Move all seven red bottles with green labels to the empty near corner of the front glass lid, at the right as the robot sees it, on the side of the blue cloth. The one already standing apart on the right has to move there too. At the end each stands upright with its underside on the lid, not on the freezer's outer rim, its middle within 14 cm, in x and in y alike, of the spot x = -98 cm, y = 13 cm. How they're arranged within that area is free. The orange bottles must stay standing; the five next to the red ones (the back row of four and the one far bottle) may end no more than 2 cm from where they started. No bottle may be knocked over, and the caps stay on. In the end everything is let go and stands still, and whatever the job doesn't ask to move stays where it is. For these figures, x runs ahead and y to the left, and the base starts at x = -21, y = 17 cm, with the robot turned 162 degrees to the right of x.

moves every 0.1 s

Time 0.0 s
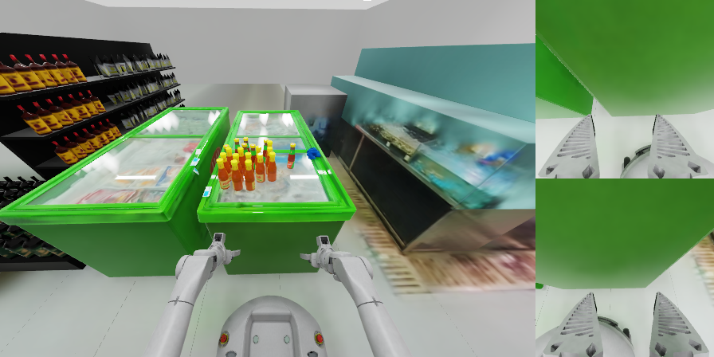C540 R565708343500587550600499502119e556602227 L452706347500586551600500499119e440602228 E500539

L500476500503502499460 B500500496 E504503
L500452501506503499460
L500442499507504499460
L501442498507505499477
L500442498507505499485
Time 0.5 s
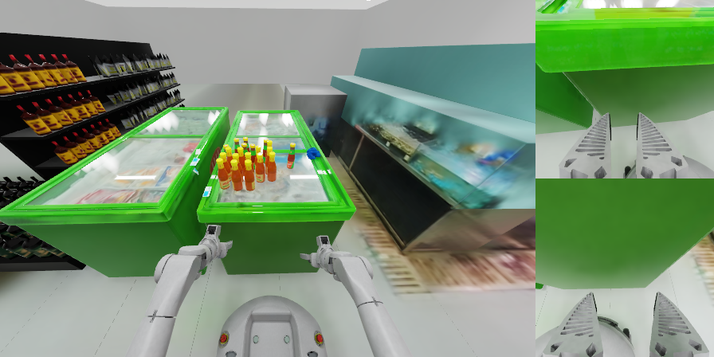C540 R565708343500587550600499502119e556602227 L452682349505579561600499493052e435599219 E500539

L500442499507505499500
L500442499506506499500
L501442500506506499500
L504443506505507500500
L508444511505507499500
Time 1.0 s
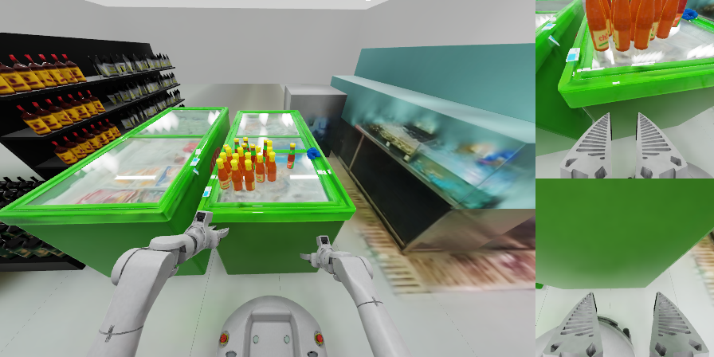C540 R565708343500587550600499502119e556602227 L453653350513573568598499482050e427596217 E500539

L511443520506507499500
L514445525506507499500
L516447530505507499500
L516447532504506499500
L510449534502505501500e430456560
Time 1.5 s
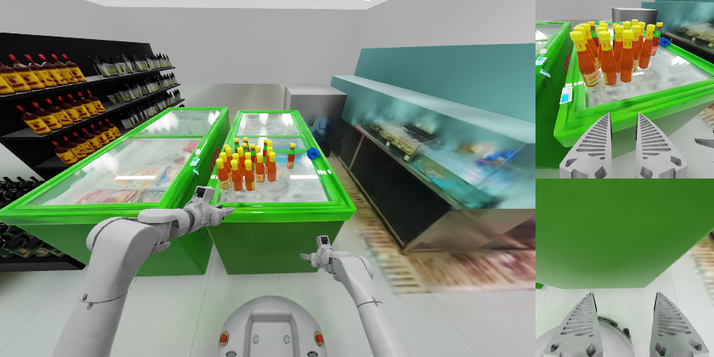C540 R565708343500587550600499502119e556602227 L462631361524566572596497471050e416593231 E500539

L509443538501506502500e433449571
L508431546502507502500e439442582
L501440539502505502500e450447566
L500436542502505502500e463449568
L499437548502505502500e475450568
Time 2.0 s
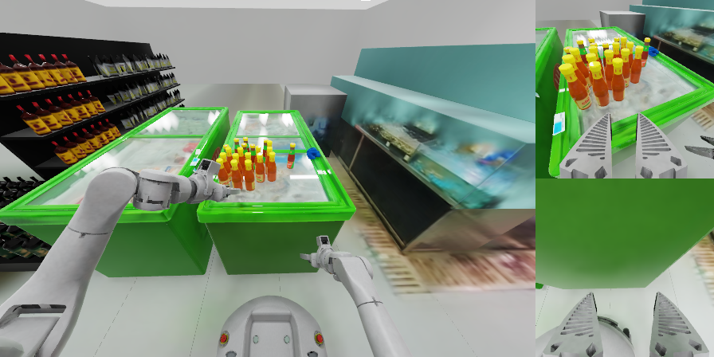C540 R565708343500587550600499502119e556602227 L468611374531566569592497461050e399576255 E500539

L499440552503504502500
L503448549503504501500
L506451548503504501500e496455548
L507453549502505500500e498450545
L504450552502504500500
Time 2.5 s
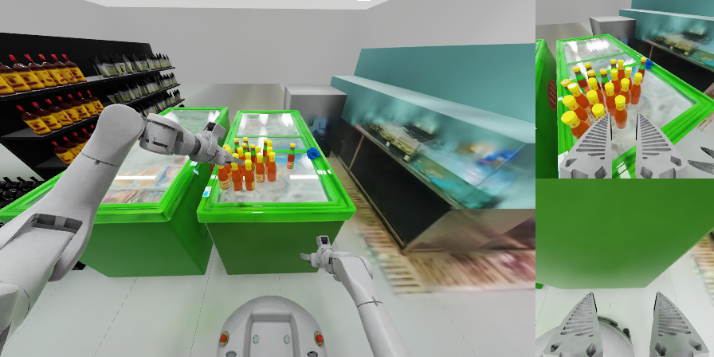C540 R565708343500587550600499502119e556602227 L472591397537566566588498453050e397556280 E500539

L499464535
L500480513
L501497501
hold
Le497497498
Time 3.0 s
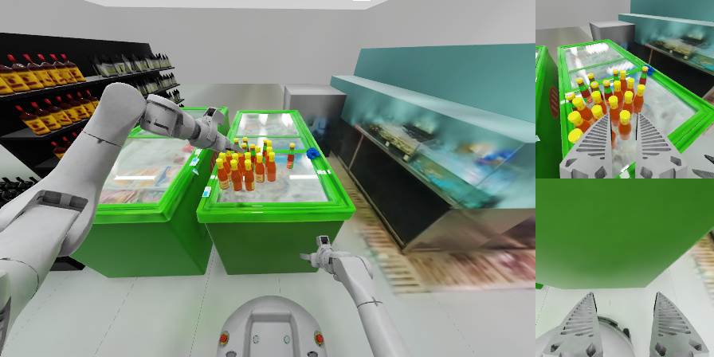C540 R565708343500587550600499502119e556602227 L472584403537564567588499452050e398550286 E500539

Le497497498
L499498501
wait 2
B504502495
B507504489
B511505484
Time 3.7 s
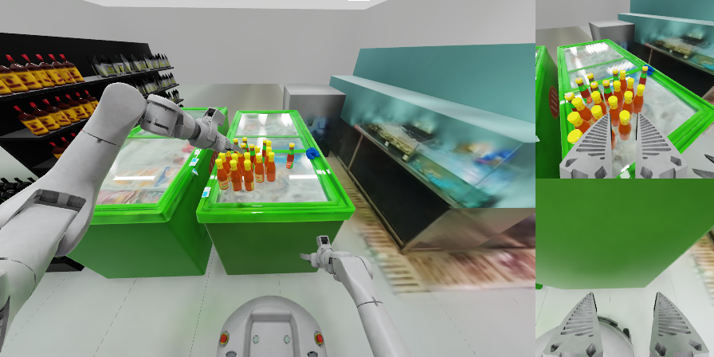C540 R565708343500587550600499501119e556602228 L473584403537564567588499452050e398549287 E500539

B514507482
B515508481
B516508480
B516508480
B516508480
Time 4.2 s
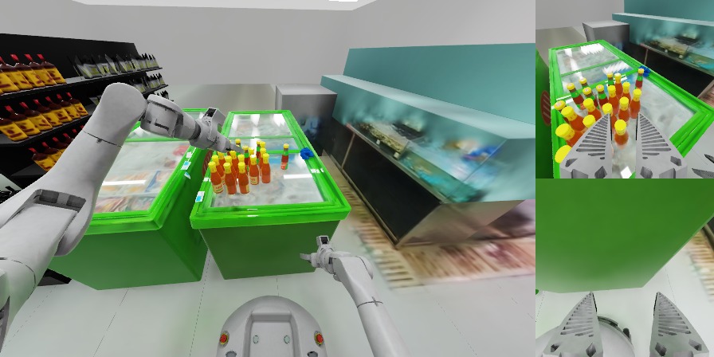C540 R562713343500587550600499501119e553607227 L469589402537564567588499452050e394554285 E500539

B516509480
B516509481
B516509480
B516509481
B516509480
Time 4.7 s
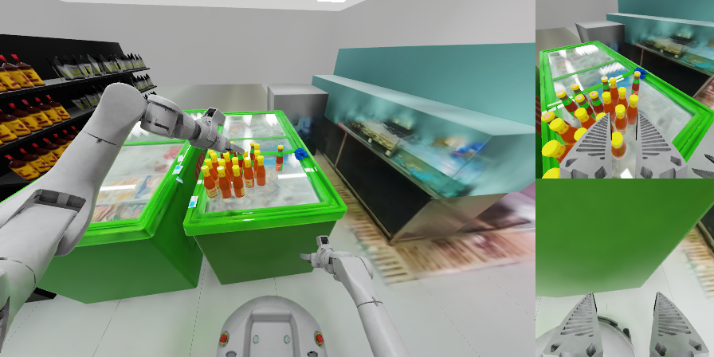C539 R561711346500587550600499501119e551605230 L468586405537564567588499452050e393552289 E500539

B516509480
B516509480
B515508480
B515508481
B515508481
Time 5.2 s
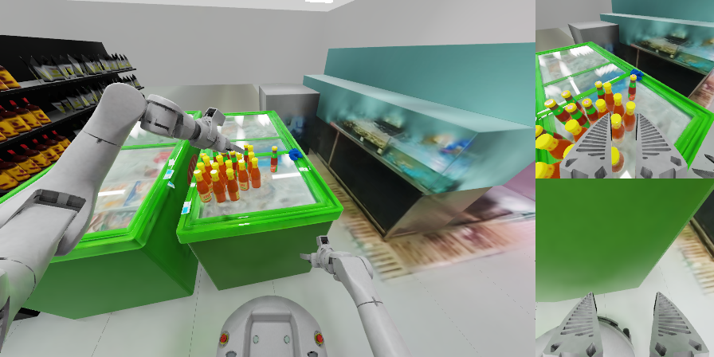C540 R562716346500587550600499502119e553610231 L469592406537564567588499452050e394557289 E500539

B516509480
B516509480
B516509480
B516509480
B516509480
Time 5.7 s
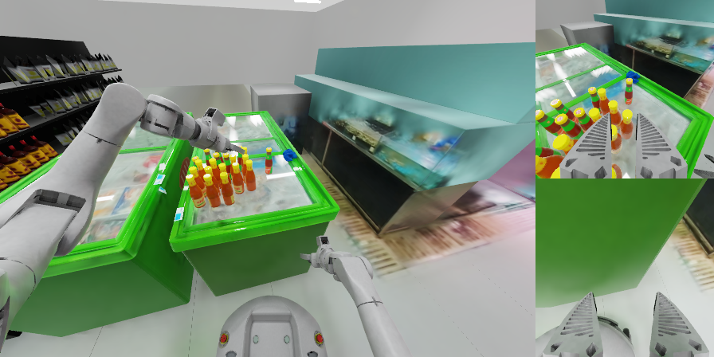C538 R563708348499587550600499503119e556602232 L469584406536564567589499454050e396549288 E500539

B516509481
B515509481
B515509480
B515509480
B515509480
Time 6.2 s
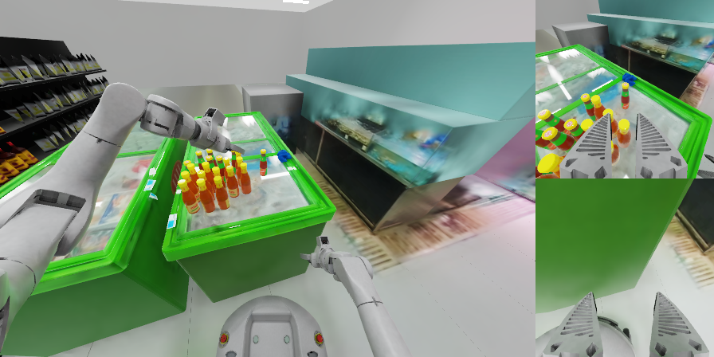C540 R559714343500587550600499501119e550608227 L466590403537564567588499452050e392555286 E500539

B516509480
B516509480
B516509480
B516509481
B515509481
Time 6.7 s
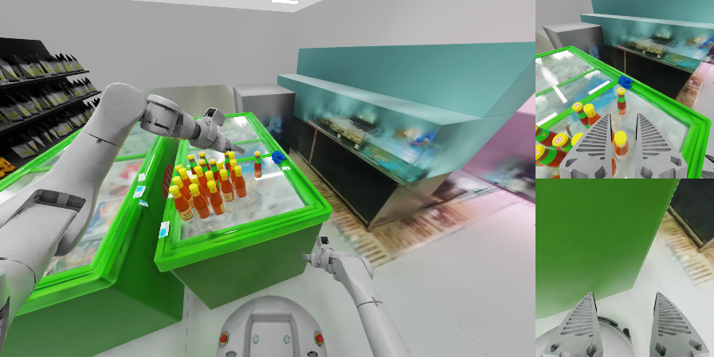C539 R562709346500587550600499502119e554603231 L469585406537564567588499453050e395550288 E500539

B515509481
B515509480
B515509480
B516509480
B516509480
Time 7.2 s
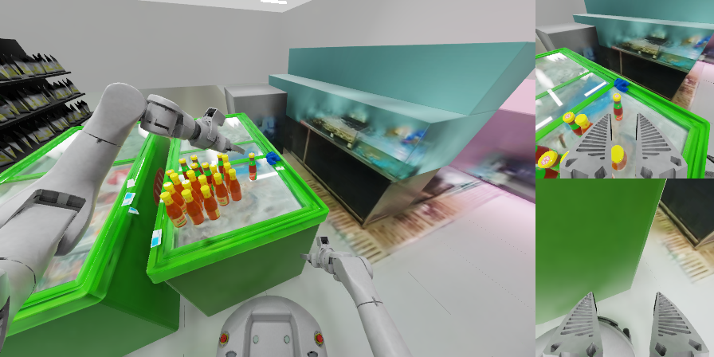C540 R559713344500587550600499501119e550607228 L466588403537564567588499452050e391554286 E500539

B512507486
B508505492
B505504496
hold
hold
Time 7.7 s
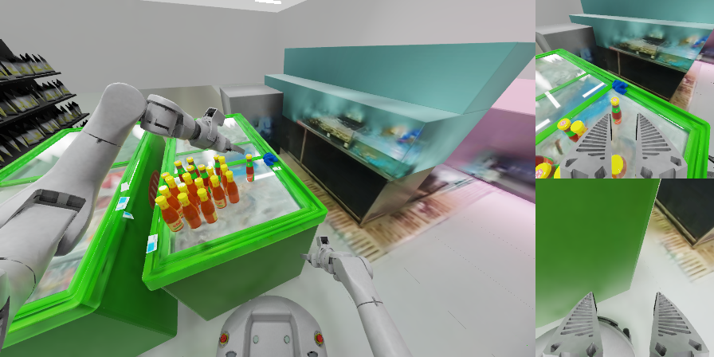C539 R562710345499587550600499503119e555604229 L468586403536564568589499454050e396551285 E500539

hold
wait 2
L503501502500500499500e500499501
L511504508499501497500e503496506
L521508516498501496500e507491514
L526510525498501495500e511486521
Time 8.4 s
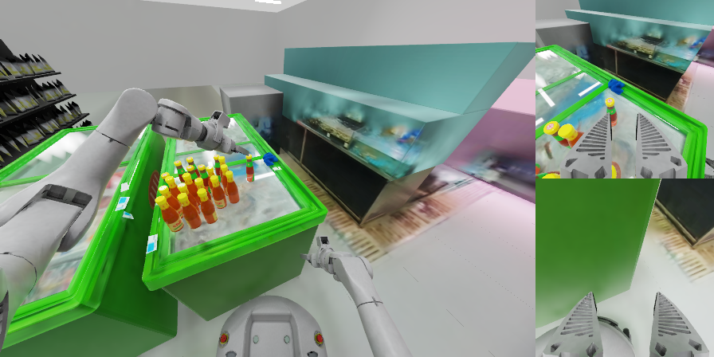C539 R562710345499587550600499503119e555604229 L475591407539565565588494453050e398549288 E500539

L529510532498501495500e514481525
L524511538499500497500e517477527
L516509542e518474526
L506508544e518473524
L496505544504499502500e517473521
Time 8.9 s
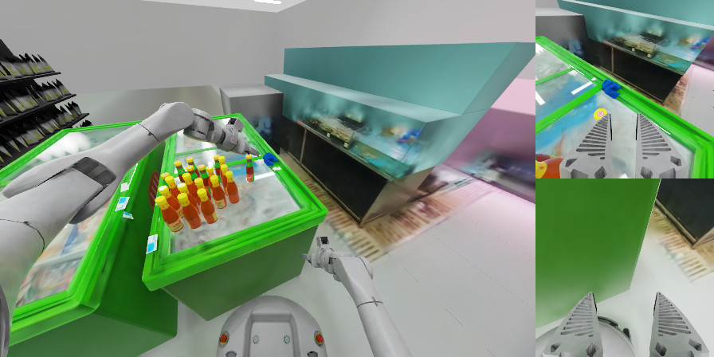C539 R562710345499587550600499503119e555604229 L483602424541566563587491452050e406539300 E500539

L488501542505498504500e516474517
L484496537505499504500e513477513
L484493530505499503500e510482509
L489493519504499502500e505488505
L496494508e502494502
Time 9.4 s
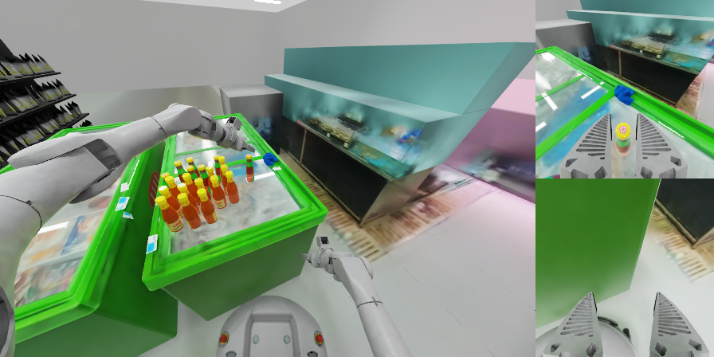C539 R562710345499587550600499503119e555604229 L476603437536564568589499454050e411530306 E500539

L500496502
hold
L502499499
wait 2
L501506498
L500512497500501500500
L500517497
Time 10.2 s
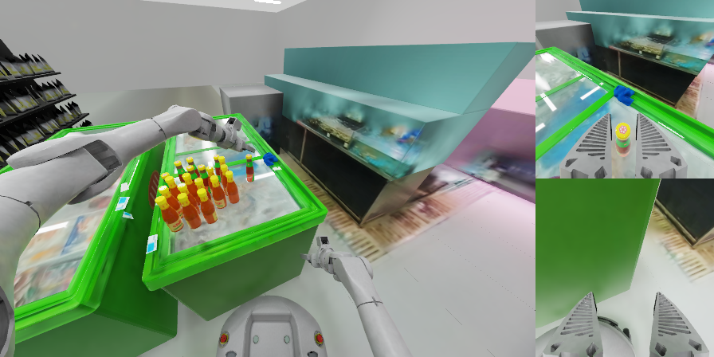C539 R562710345499587550600499503119e555604229 L477605437537564568588499453050e411531305 E500539

L499517499
L499517500
L500517500
L500517500
L500515500
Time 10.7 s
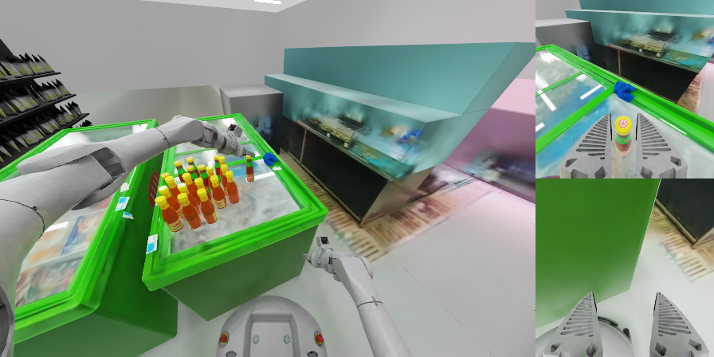C539 R562710345499587550600499503119e555604229 L477612437537564568588499453050e412534306 E500539

L499513499
L500512499
L499508500500500501460
L500504500500500501460
L500502500500500501466
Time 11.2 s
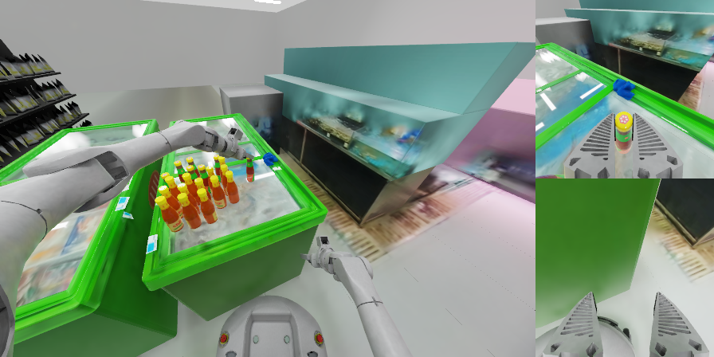C539 R562710345499587550600499503119e555604229 L477615437537564568588499453034e412535306 E500539

L499502500500500501467
L499496499500500501467
L499490499
L505484494500501500490
L512478491
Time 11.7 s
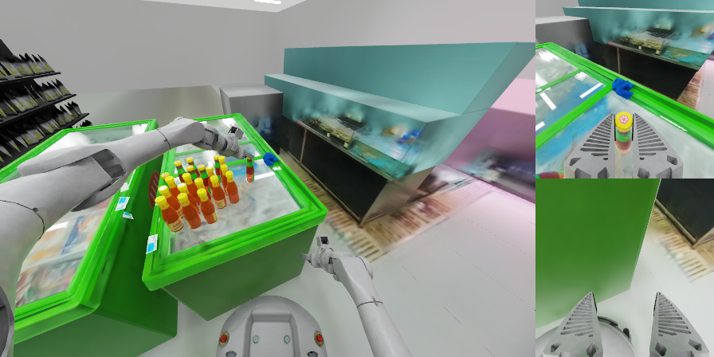C539 R562710345499587550600499503119e555604229 L478613434537565567588499453034e411534305 E500539

L516478488501502499490
L516480487
L509486493
L504492499
L500496501
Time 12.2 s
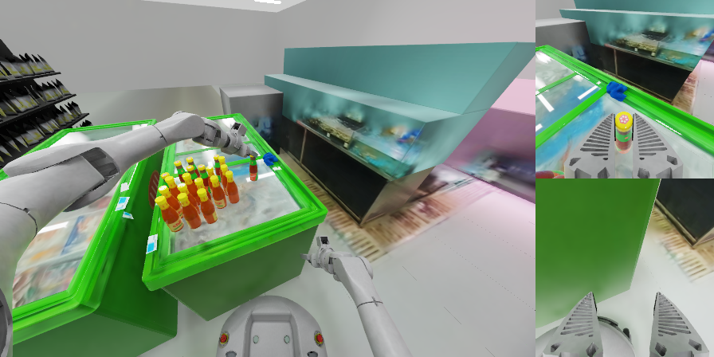C539 R562710345499587550600499503119e555604229 L483608430538565566587499451034e409533304 E500539

L501496501
L501496501
L501496501
L500497501
L500498501
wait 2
L517499492501505500490e501498501
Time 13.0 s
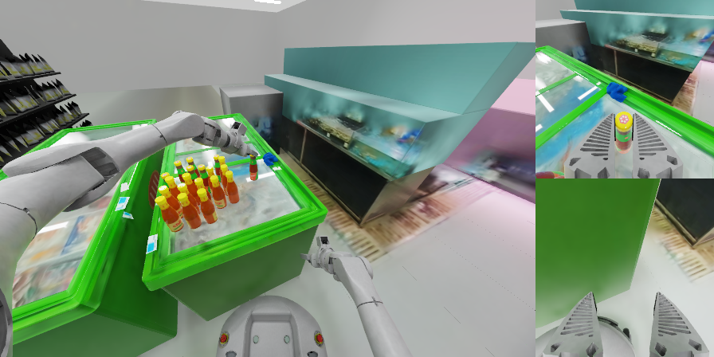C539 R562710345499587550600499503119e555604229 L484607430539564566587499450034e409533304 E500539

L558500467502518501490e503495502
L600503431502533501490e504493504
L614506401501540500490e504492504
L596509392500537499490e503492503
L559505420499525499490e501494501
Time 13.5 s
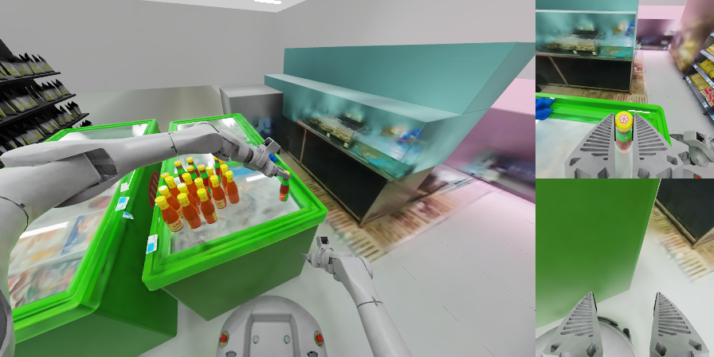C539 R562710345499587550600499503119e555604229 L527613390567564536549498413034e410530305 E500539

L523498468501511500490e501496501
L504498496
hold
hold
hold
hold
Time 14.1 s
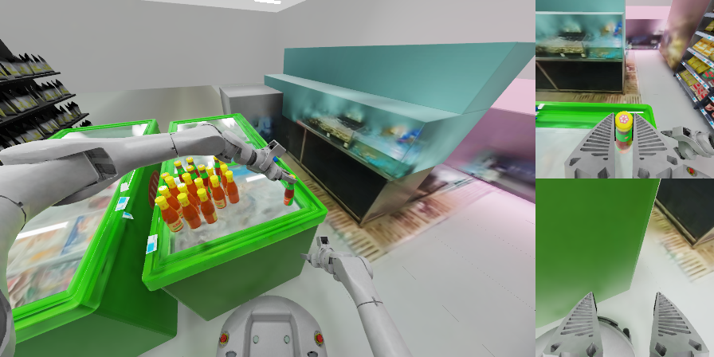C539 R562710345499587550600499503119e555604229 L531612386569564533544499410034e410530305 E500539

hold
hold
L500505500
L500510500
L500511499
L500510499
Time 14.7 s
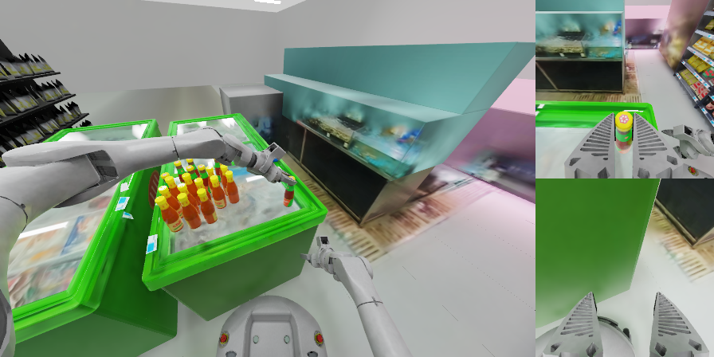C539 R562710345499587550600499503119e555604229 L531615386569564533543500410034e411531306 E500539

L500506500499499500518
L500503500499499500518
L500502499499500500517
L499502499
L499493499
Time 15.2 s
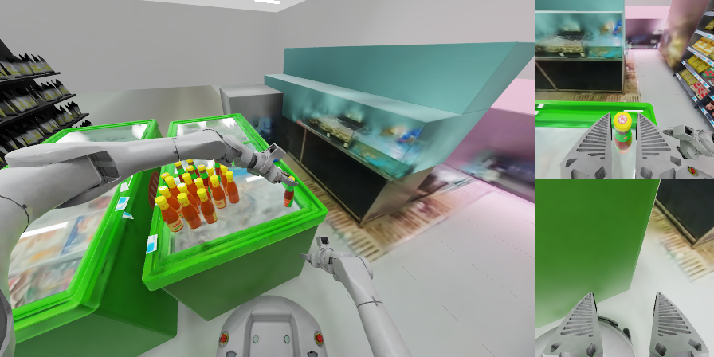C539 R562710345499587550600499503119e555604229 L531615386569564533543499410050e411530306 E500539

L499484499
L499464500
L499451500
L486446504
L473450507
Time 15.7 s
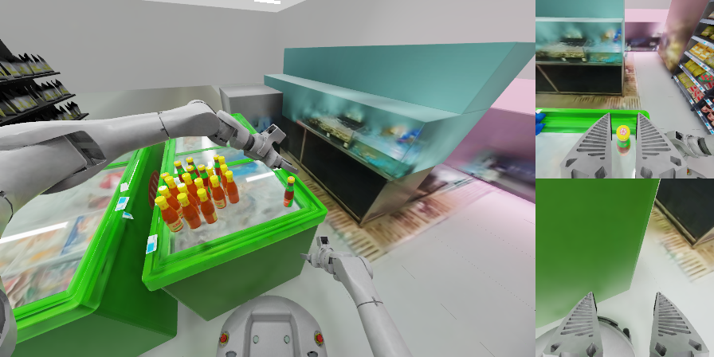C539 R562710345499587550600499503119e555604229 L528595386570564532543499410050e408522304 E500539

L479470505
L492489502
L499501498
L499501498
L499501498
L499502498
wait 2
L497501502500499500500e499500499
L487503512499498499500e498499498
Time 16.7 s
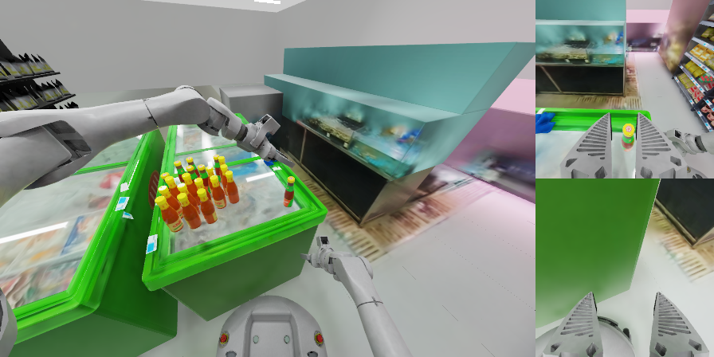C539 R562710345499587550600499503119e555604229 L524591387570564532544498410050e406518302 E500539

L472506526498496497500e497499497
L455507541498493496500e495498496
L438507549499491495500e493498494
L421507552501491496500e492497493
L406508549502491497500e491497492
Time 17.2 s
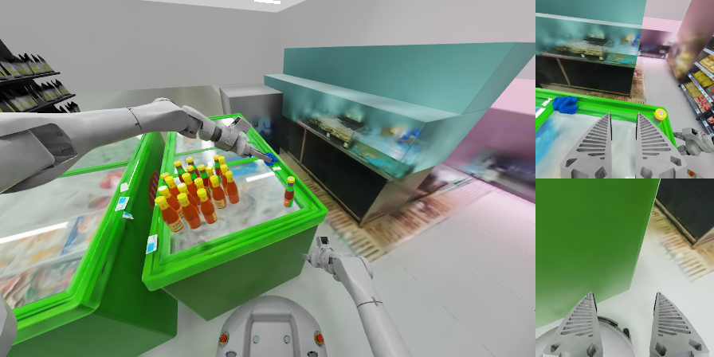C539 R562710345499587550600499503119e555604229 L496596405570560538553491416050e403518300 E500539

L394507542503492499500e491497492
L387506531503493501500e491498491
L385506519503493503500e491498491
L390507505503495504500e491499491
L399504496503496505500e492499491
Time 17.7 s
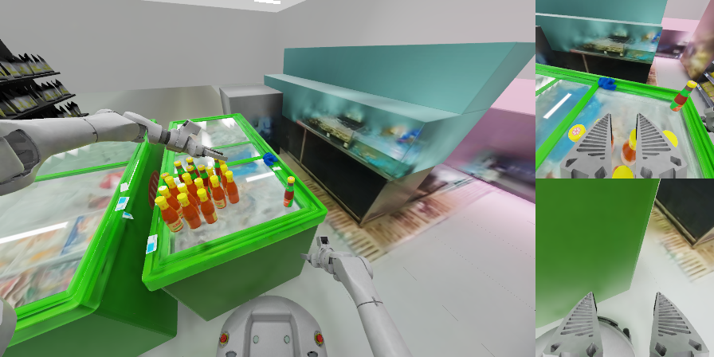C539 R562710345499587550600499503119e555604229 L442602413565561546561494421050e399517296 E500539

L414504490502497506500e493499492
L436502489501498505500e495499494
L461501492501499504500e497500496
L483501497e498500498
L495500499
